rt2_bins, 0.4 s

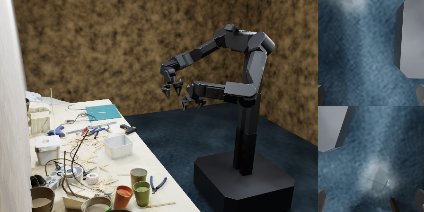R 538 -147 140, -10 24 -97, 92 39 1, 98. L 518 109 138, 2 -34 -94, -100 -4 0, 99. Base. Camera 1295 1701 795, -31 -89 -34, -94 33 0

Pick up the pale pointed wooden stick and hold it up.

0 128 128 128 128 128 128 6 128 128 128 128 128 128 2 144 130 128
